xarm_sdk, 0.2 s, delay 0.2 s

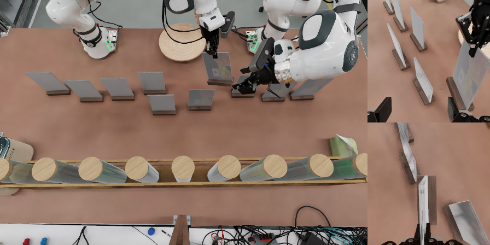R 265 158 301, 22 29 -93, 93 -35 11, 7. L 446 226 385, -32 -54 -78, -88 47 3, 75. Camera 874 19 1046, -35 0 -94, -1 100 0
right.set_servo_cartesian([265.4, 158.1, 300.9, 173.2, -20.0, 71.9])
right.set_gripper_position(68)
left.set_servo_cartesian([446.4, 226.2, 384.7, 177.5, -38.9, -116.8])
left.set_gripper_position(716)

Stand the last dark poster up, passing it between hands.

right.set_servo_cartesian([248.6, 163.9, 259.8, 177.2, -9.5, 82.2])
right.set_gripper_position(3)
left.set_servo_cartesian([452.2, 261.8, 357.4, 177.6, -30.4, -104.4])
left.set_gripper_position(711)
